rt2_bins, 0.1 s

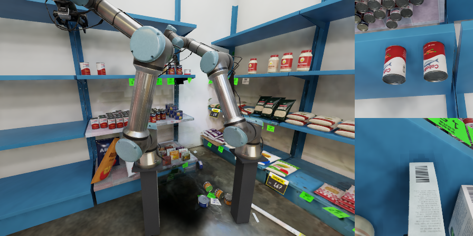R 562 262 899, 39 48 -78, -78 63 0, 24. L 199 656 1051, 84 14 -53, -17 99 0, 66. Camera -771 231 794, 96 -12 -26, -13 -99 -1

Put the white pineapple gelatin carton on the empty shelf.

0 128 128 127 128 128 128 150 128 128 128 128 128 128 62
